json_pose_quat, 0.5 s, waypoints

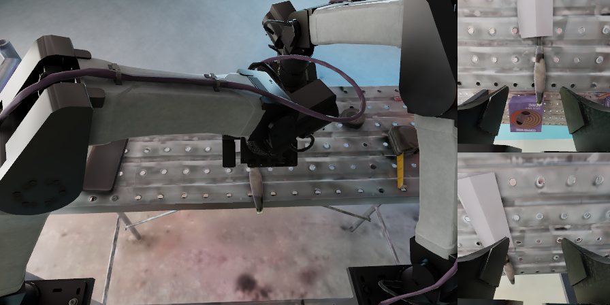R 420 -167 77, 31 -5 -95, -3 -100 4, 86. L 252 -73 105, 57 2 -82, 0 -100 -2, 86. Camera -82 2 598, 58 -4 -81, -4 -100 1
{"right": {"position": [0.420, -0.167, 0.077], "rotation": [0.024, 0.987, -0.013, 0.157], "gripper": 0.086}, "left": {"position": [0.252, -0.073, 0.105], "rotation": [0.010, -0.954, 0.005, -0.299], "gripper": 0.086}}

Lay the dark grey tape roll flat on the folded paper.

{"right": {"position": [0.432, -0.250, 0.095], "rotation": [-0.003, 0.983, 0.009, 0.182]}, "left": {"position": [0.253, -0.030, 0.143], "rotation": [-0.018, -0.921, 0.055, -0.385], "gripper": 0.087}}
